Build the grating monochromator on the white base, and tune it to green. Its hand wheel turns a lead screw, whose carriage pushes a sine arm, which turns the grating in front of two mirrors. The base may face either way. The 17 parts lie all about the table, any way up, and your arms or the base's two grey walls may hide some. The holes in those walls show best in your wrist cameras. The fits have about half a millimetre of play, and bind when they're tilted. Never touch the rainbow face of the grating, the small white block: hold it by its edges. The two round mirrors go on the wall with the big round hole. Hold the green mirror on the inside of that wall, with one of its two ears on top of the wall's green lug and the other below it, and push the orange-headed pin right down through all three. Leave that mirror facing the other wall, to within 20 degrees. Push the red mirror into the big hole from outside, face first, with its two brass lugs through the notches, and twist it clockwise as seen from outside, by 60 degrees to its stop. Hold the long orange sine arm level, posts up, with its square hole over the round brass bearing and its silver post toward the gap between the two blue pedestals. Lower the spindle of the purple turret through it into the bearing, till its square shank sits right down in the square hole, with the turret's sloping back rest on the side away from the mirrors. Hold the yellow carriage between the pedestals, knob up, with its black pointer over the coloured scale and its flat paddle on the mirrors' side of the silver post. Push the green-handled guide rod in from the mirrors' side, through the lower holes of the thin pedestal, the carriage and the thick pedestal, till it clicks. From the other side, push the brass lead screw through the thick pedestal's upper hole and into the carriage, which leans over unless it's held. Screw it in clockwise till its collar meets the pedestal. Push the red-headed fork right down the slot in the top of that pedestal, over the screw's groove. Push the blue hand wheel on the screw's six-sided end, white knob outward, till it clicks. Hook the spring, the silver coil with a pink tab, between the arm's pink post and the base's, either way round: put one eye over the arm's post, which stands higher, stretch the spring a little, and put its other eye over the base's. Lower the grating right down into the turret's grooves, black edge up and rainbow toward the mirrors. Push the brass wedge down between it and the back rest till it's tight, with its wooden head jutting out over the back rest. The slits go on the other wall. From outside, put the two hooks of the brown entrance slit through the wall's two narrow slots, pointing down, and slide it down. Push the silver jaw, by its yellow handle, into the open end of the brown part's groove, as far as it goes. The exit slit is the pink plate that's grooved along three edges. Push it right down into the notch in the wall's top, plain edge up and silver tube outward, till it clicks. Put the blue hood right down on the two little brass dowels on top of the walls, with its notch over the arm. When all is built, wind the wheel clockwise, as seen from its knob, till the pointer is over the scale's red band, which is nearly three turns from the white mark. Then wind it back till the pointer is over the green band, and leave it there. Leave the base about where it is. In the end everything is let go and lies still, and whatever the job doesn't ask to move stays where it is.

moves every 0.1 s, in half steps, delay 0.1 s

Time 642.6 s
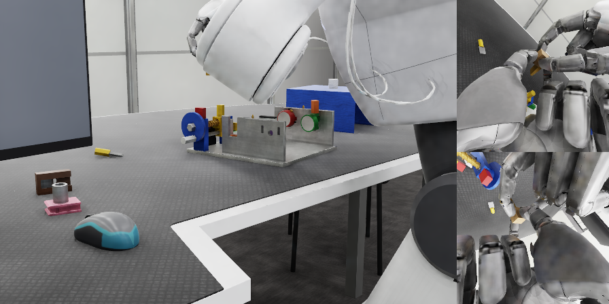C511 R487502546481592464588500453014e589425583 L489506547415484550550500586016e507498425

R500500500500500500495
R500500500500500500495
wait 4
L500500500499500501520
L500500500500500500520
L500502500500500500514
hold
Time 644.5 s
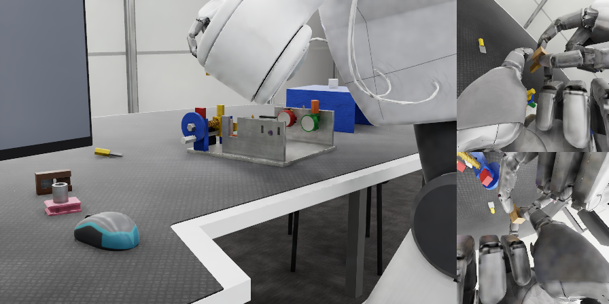C511 R487502546482592464588500453014e589425583 L491506546415484550550500586030e507498425

L510502493
L510502493
L509502494
L507502496
L507502496
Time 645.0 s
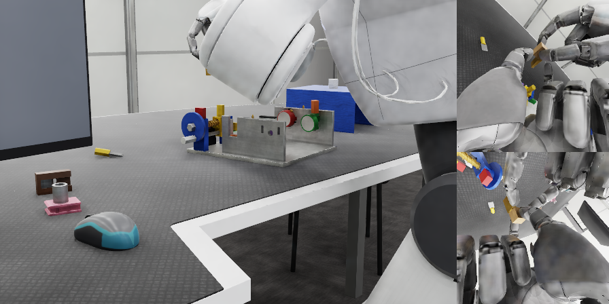C511 R487502546481592464588500453014e589425583 L493506545415484550550500586030e508498423

L507502496
L506502494
L506502494
L507502496
L507502496
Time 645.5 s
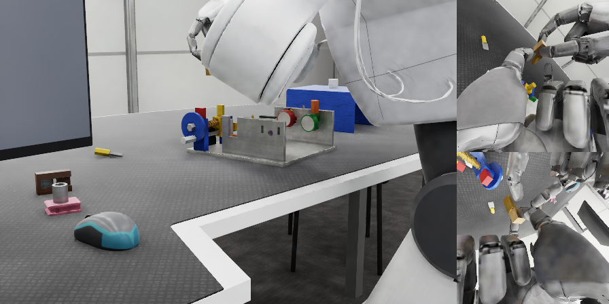C511 R487502546481592464588500453014e589425583 L495507544415484550550500586030e509498423

L507502496
L507502496
L507502496
L507502496
L503502497
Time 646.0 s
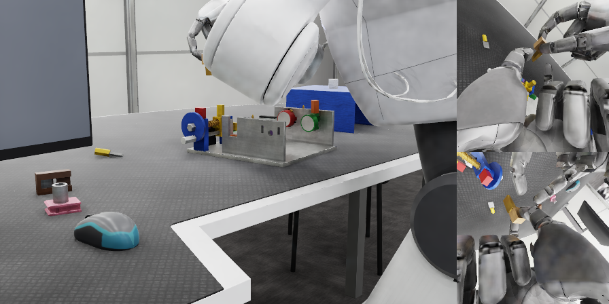C511 R487502546481592464588500453014e589425583 L497507543415484550550500586030e509498422

hold
hold
hold
R497496503499498501490e506510506
R490490516497494503490e515534518
R486486542496494504490e530562530
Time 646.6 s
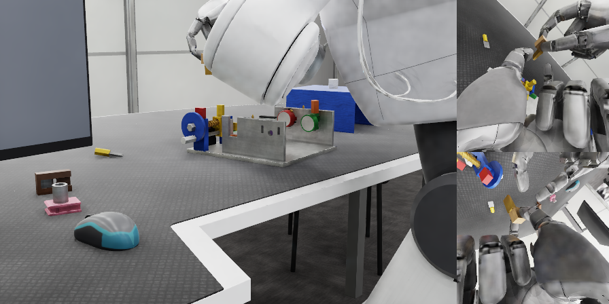C511 R486501547481591464589500455014e590428584 L497507542415484550550500586030e509498422

R491492576e542580534
R507504606501502499490e548580531
R519514610504508496490e547566521
R521514578501508496490e532542513
R510508530e513516504
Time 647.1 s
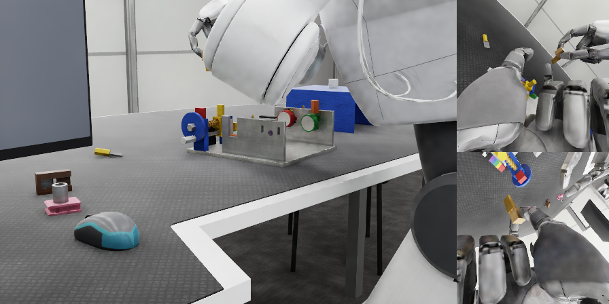C511 R487502569481592465589500454014e599445591 L497507542415484550550500586030e509498422

R501502504
hold
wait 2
L503494503501500504500e497500503
L507480513503504511500e489496511
L514460526506510523500e477490520
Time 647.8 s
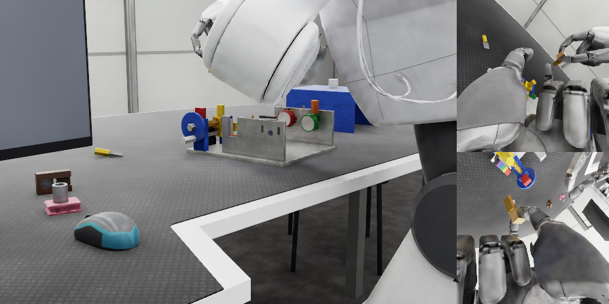C511 R488502571481592464588500453014e601447591 L498506543415481550551501586030e508498423

L523442534508516534500e466484528
L531430540510520544500e456476535
L539422543511522554500e449468542
L548418540513524561500e446460545
L554420534514524565500e445450544
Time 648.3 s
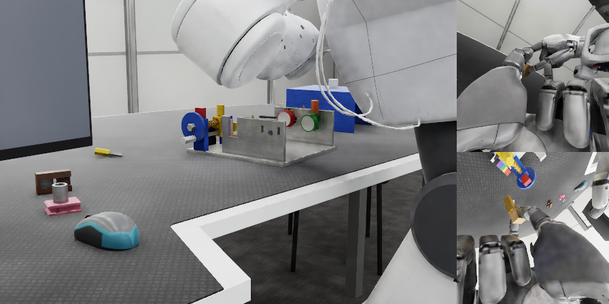C511 R488502571481592464588500453014e601447591 L506489552439447559561516577030e498492431

L556426526514524571500e445442544
L558436519514524574500e448434538
L555450510512522575500e452428534
L548462503511520574500e457424528
L540474497510518569500e463424522
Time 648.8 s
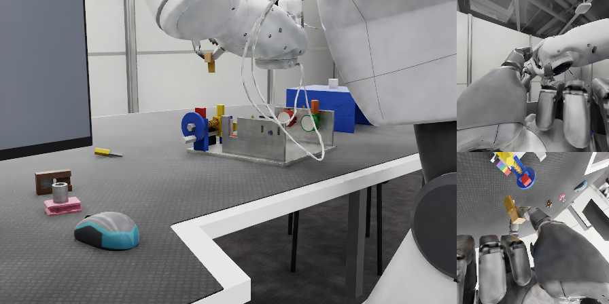C511 R488502571481592464588500453014e601447591 L521473557500419558556548568030e485476441

L531486494510516567500e472428517
L520496492508514559500e477434511
L513502490505512551500e483440506
L506502492506508542500e489452503
L500504494504504530500e493464501
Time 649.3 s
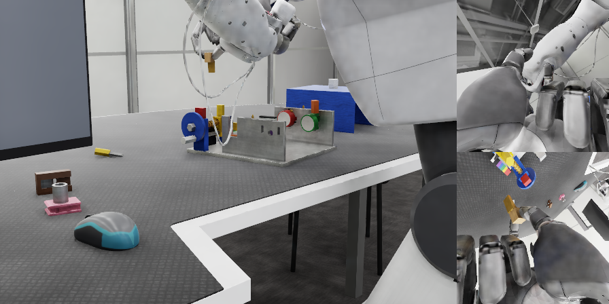C511 R488502571481592464588500453014e601447591 L528470555550428549532568566030e478459445

L499502496501502518500e497478500
L500500497501502507500e499492499
hold
hold
hold
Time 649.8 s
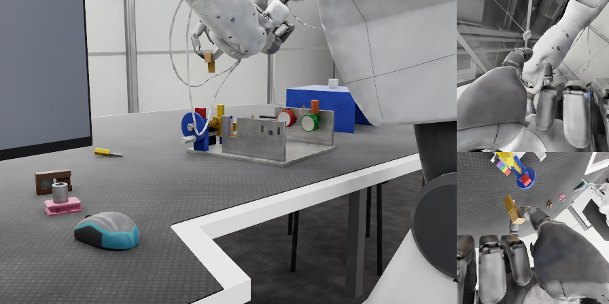C511 R488502571481592464588500453014e601447591 L528471555558434547526570567030e477454445

hold
L500504500499500504500e500496500
L500510497500502514500e497486503
L496520493503504525500e497474506
L490530487504506535500e496462507
L483538483504510547500e496450507
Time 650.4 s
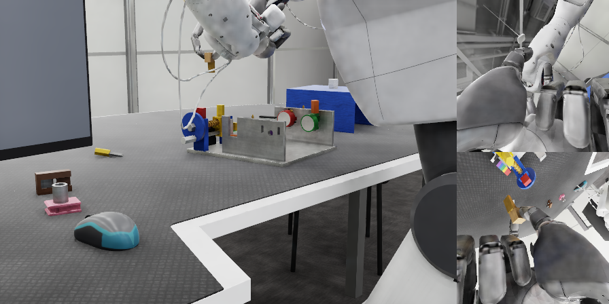C511 R488502571481592464588500453014e601447591 L528475553568442545517573567030e477450446

L470546476504512558500e499438507
L455552466504514564500e500430503
L435554457500514568500e504424499
L414552447497514571500e510420493
L394546436494516571500e516418487
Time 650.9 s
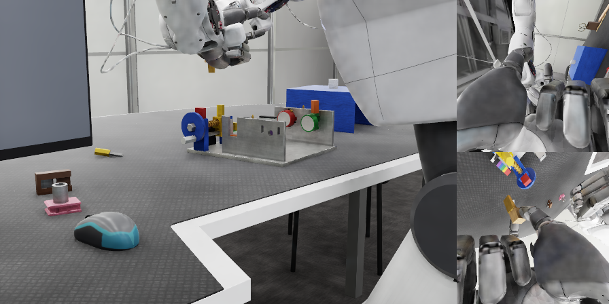C511 R488502571481592464588500453014e601447591 L516489544594490534483572567030e477433446

L377536425491516571500e520420483
L366522413487514569500e526422477
L360508405484510564500e530428473
L365496401483508557500e531436472
L374484399481506549500e531444472
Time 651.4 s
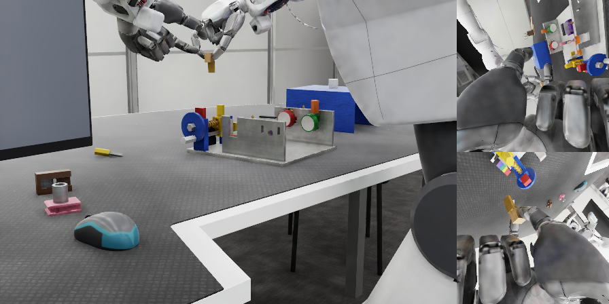C511 R488502571481592464588500453014e601447591 L482496520584551518450559564030e483413441

L390476403481502541500e530454473
L411476416484500532500e526464475
L438480438489500523500e518476482
L465486462493500513500e513486490
L487492487e506494497
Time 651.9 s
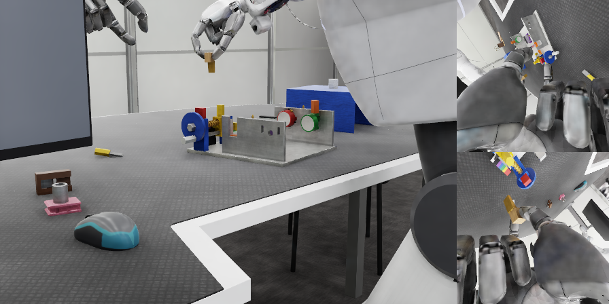C511 R488502571481592464588500453014e601447591 L459492499564576508434549557030e489403435

L499498499
hold
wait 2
R497500492e499498499
R494502469501496504490e492490497
R493504439501494507490e484480496
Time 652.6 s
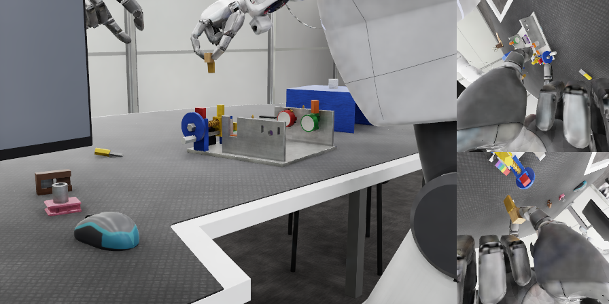C511 R487502568481591464589501454014e599445591 L458491498563577507434549557030e490402435

R495510415501494507490e477472491
R503518401500494506490e470464487
R517526398499494504490e469458483
R533534408e469454480
R548542424500504500490e470450479
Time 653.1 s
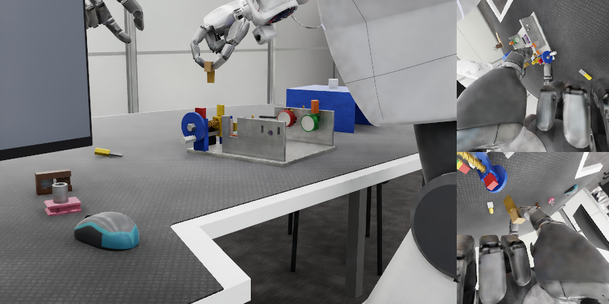C511 R490507545478590463591505458014e594437588 L458491498563577507434549557030e490402435

R561548445500510497490e472448474
R571548469503514494490e475450474
R575544493506518492490e479452473
R572536510506520492490e483456474
R562528520506520494490e487464479
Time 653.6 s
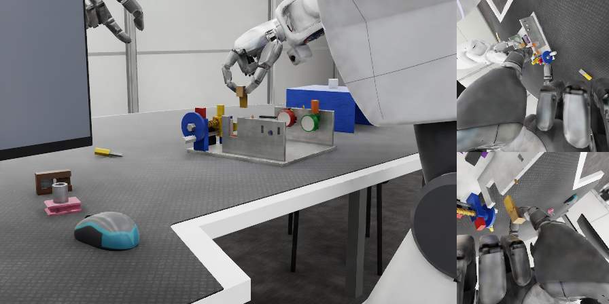C511 R507519536478592467585502448014e587424582 L458491498563577507434549557030e490402435

R549518521507516496490e492474483
R528510514506508497490e496484490
R510504507e499494496
hold
hold
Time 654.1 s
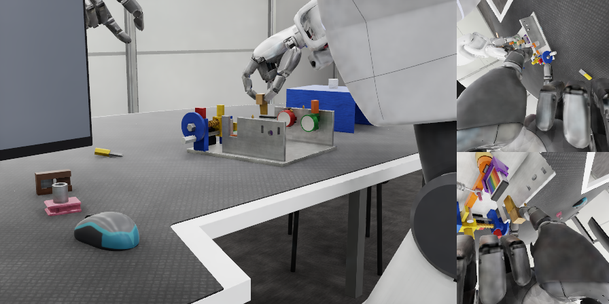C511 R515523540478594473580502440014e585419578 L458491498563577507434549557030e490402435

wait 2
R503498500499502499490
R504496499499504499490
R503502500
R501506501
R501508501e486496489
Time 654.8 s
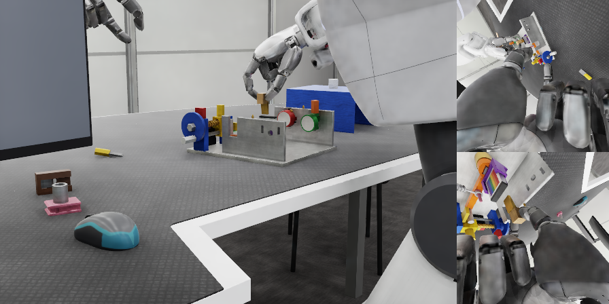C511 R516523539478594472579501439014e585419578 L458491498563577507434549557030e490402435

R500506500e484494487
R499506499
R500508500
R500508500
R500508500
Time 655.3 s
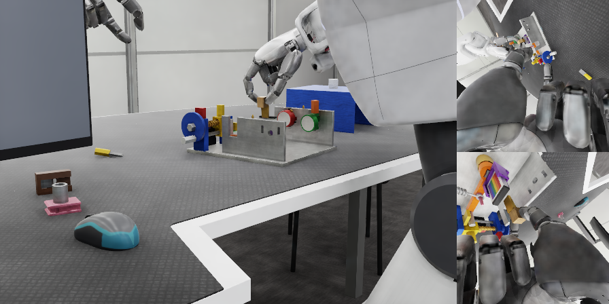C511 R516525540478594473579501439014e583419577 L458491498563577507434549557030e490402435

R500506500
R500504500
R501506501
R501506501
R501506501
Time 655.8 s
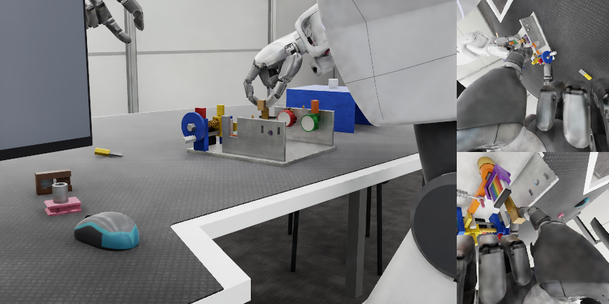C511 R516527540478594473579501439014e582420577 L458491498563577507434549557030e490402435

R501508501
R500508500
hold
hold
hold
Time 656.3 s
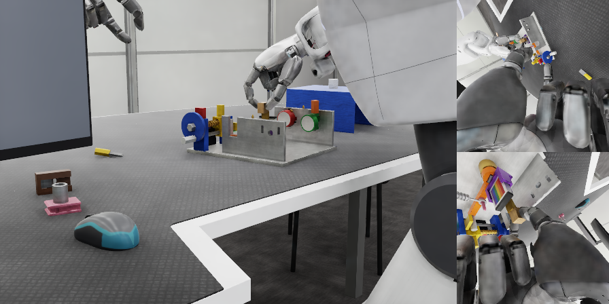C511 R516528540478594473579501439014e582422577 L458491498563577507434549557030e490402435

hold
R503500500
hold
R501504501
R500506503
R501508501
R501508499
R501508499
